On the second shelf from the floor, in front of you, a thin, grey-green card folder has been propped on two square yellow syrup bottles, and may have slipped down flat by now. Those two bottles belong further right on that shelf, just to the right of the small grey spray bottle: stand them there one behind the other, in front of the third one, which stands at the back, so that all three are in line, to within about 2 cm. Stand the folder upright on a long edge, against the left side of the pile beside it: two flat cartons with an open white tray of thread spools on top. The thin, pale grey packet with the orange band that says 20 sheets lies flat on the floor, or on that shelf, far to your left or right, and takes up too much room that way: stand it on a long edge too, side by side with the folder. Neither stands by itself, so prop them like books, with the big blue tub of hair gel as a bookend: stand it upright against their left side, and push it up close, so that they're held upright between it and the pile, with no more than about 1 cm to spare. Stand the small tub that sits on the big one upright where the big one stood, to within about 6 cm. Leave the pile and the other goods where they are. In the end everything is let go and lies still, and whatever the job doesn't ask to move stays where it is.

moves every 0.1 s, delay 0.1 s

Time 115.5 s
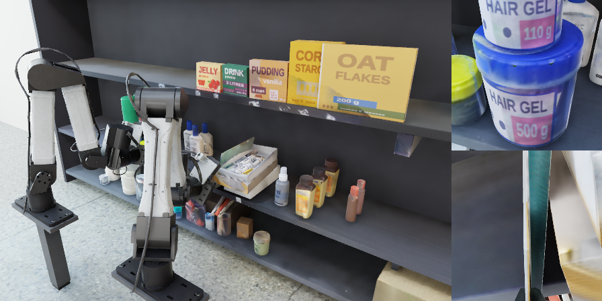C524 R488636493548532582576531443002 L435622527531521592595500468098

R497502502503497504515
R497501502503497504510
R496500502503497504500
R496499503503497504500
R496499503504497504500
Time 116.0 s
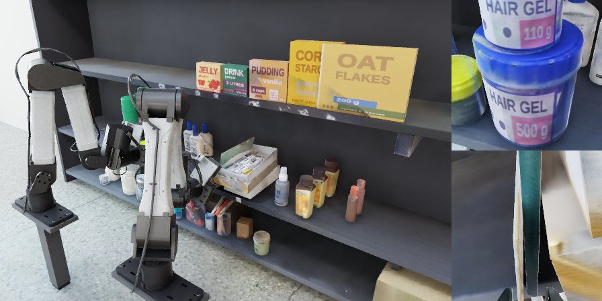C524 R488637493548532581576531443016 L435622527531522592595500468098

R494499503503497503511
R492499503503498503511
R493498503502499502506
R494498503
R496498502
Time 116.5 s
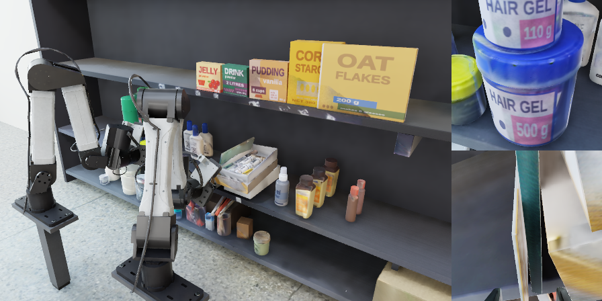C524 R488637493547532583575535444026 L435622527531522592595500468098

R495498502
R495498502
R496498502
R497498502
R499498501
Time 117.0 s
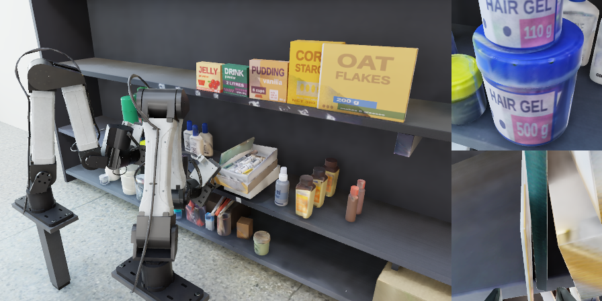C524 R487637493546532583575536445026 L435622527531522592595500468098

R499498501
R499498501
R500498501
R500498501
R500498501
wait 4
R496498496499499498500 L503501508501500499500
R492498490498499497500 L506502517503500499500
R489497485498499496500 L509501525505500498500
R490495482497500495500 L514491532507500494500
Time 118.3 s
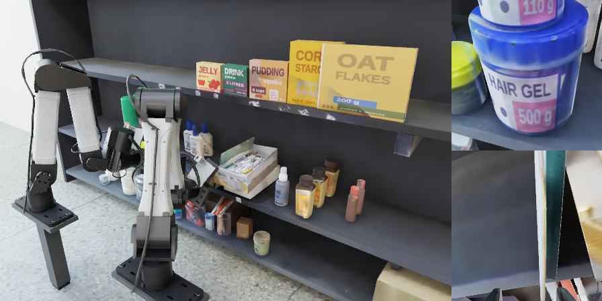C524 R483638492543533584577535447026 L434628529530526592595505468098

R491487478497502492500 L518483533509500491500
R490480476496502490500 L519481533510501491500
R493474472494502488500 L517482531510501492500
R498472470490503487500 L515483530509501493500
R504481472488504487500 L513482525508501493500
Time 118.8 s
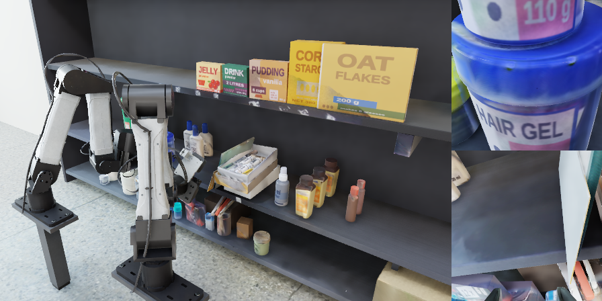C524 R476626485542528587581531451026 L439629539530520593595503469098

R506485472485503487500 L512482524508501494500
R507492469481503486500 L511484523507501494500
R506493468480503485500 L510485523507501495500
R505490468480502485500 L509485522506501495500
R506493470479502485500 L509485520506501495500
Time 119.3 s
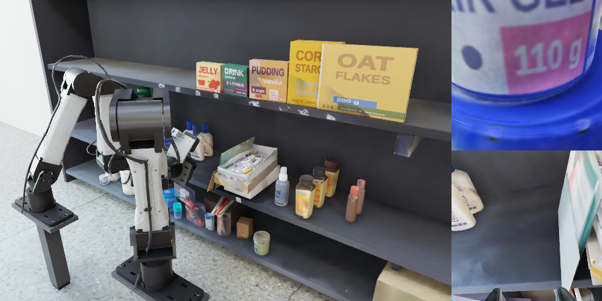C524 R474611478544526586584522451026 L441629546531517594595502468098

R506491474480502485500 L508485518506500495500
R506494481483503487500 L507486515506500496500
R507504486485503490500 L506486515506500496500
R508511490487503492500 L505486516506500496500
R508509492491503493500 L504485515505500496500
